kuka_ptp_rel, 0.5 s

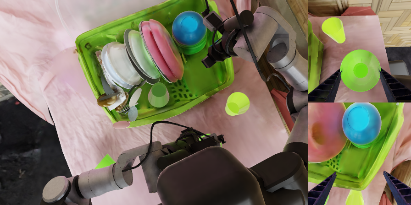R joints -40 -57 2 -111 -63 107 -72, 419 -310 229, 35 8 -93, 26 -97 1, 103. L joints -52 26 -64 -129 47 69 85, 164 -156 150, -5 -69 -72, -100 9 -2, 75. Camera 134 48 1278, 20 -10 -97, -44 -90 0

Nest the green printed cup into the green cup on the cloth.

R: PTP_REL {A1 -1.61, A2 -6.85, A3 11.48, A4 2.09, A5 -9.09, A6 -1.35, A7 4.27}
L: PTP_REL {A1 3.68, A2 -0.23, A3 -1.32, A4 2.65, A5 -2.36, A6 -2.24, A7 3.63}
L: GRIP(59.6)
